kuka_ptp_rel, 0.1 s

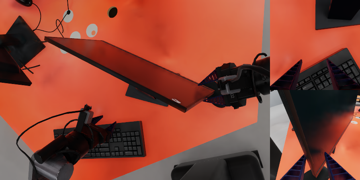R joints -34 -68 62 -73 16 -65 -41, 309 -184 136, 5 95 -31, 100 -4 4, 46. L joints 3 37 -13 -127 35 72 96, 316 194 72, 42 -29 -86, -58 -81 0, 62. Camera 233 -282 862, 18 39 -90, -24 -88 -42

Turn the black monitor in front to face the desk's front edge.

R: PTP_REL {A1 0.00, A2 -0.06, A3 -0.01, A4 -0.07, A5 0.02, A6 -0.01, A7 0.00}
R: GRIP(18.5)
L: PTP_REL {A1 2.06, A2 0.04, A3 0.71, A4 -2.16, A5 -0.04, A6 -1.23, A7 -0.06}
